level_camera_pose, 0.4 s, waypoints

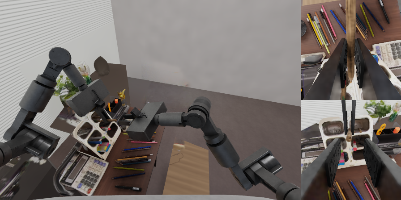R -112 470 413, -80 46 39, 44 0 90, 28. L -206 512 453, 41 89 -20, -44 0 -90, 8. Base. Camera 746, 0 65 76, 100 0 0
R472617353420546539544500590028 L448628363541589480456500410008 B500500500

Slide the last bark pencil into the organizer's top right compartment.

R467619355420546539544500590028 L448628364541589480457500410001
